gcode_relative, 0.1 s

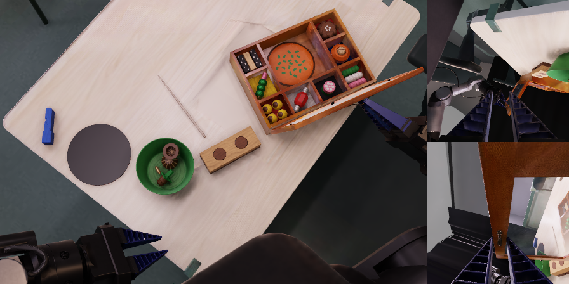R 258 -417 221, 90 34 27, 31 -5 -95, 23. L 251 28 129, -26 -80 -54, 95 -11 -29, 28. Camera 136 -16 1105, 23 -14 -96, -54 -84 0

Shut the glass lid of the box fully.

T1 G91 G1 X2.0 Y-0.3 Z0.1 A0.3 B-0.3 C0.0 S17.2
T2 G91 G1 X0.0 Y0.0 Z0.0 A0.0 B0.0 C0.0 S28.3
